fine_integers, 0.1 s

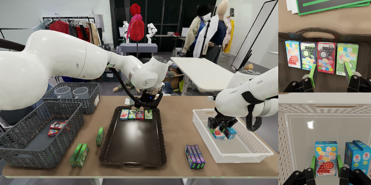R 453 -412 23, 9 1 -100, 5 -100 0, 45. L 577 -23 53, 17 19 -97, 9 -98 -18, 58. Camera -17 0 532, 86 0 -51, 1 -100 0
45278,-41248,2276,-31332,-780,-1402,4497,57714,-2317,5338,-29423,-1133,-2590,5786

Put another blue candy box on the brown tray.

45232,-40460,5513,-31346,-784,-1366,4424,56801,177,6258,-29434,-2073,-2548,5807
